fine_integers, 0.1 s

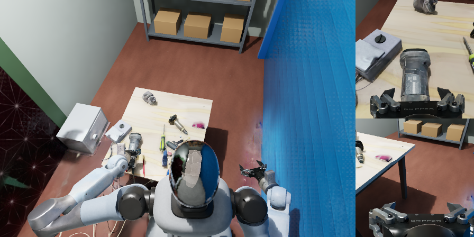R 300 -335 110, 79 21 -58, 26 -97 1, 103. L 401 357 59, 66 -1 -75, -1 -100 0, 89. Camera -171 25 1275, 55 4 -83, 3 -100 -2
29972,-33506,11033,-26724,-3575,-13786,10340,40074,35655,5920,29346,-183,11001,8864

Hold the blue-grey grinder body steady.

29972,-33506,11033,-26724,-3575,-13786,10340,41284,35857,4371,29425,-236,10949,8752
